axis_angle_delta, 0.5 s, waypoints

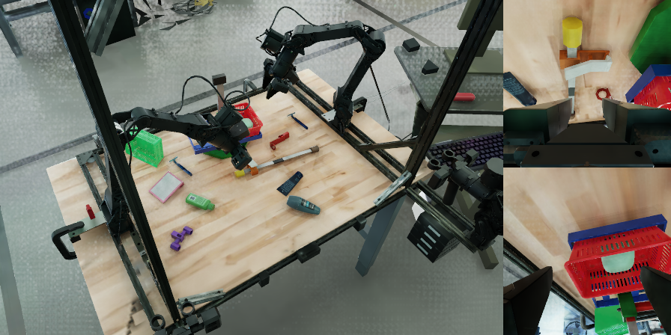R 182 -211 163, 13 46 -88, -93 38 6, 66. L 5 1 105, 4 -63 -78, 99 -5 9, 34. Camera -791 462 1036, 57 -36 -74, -53 -85 0

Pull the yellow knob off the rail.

right position: 0.3 -2.4 -2.4; rotation: 0.36 0.09 -0.93 3.3; gripper: 6.6
left position: -1.8 -6.7 -3.4; rotation: 0.79 0.41 -0.45 7.1; gripper: 3.4
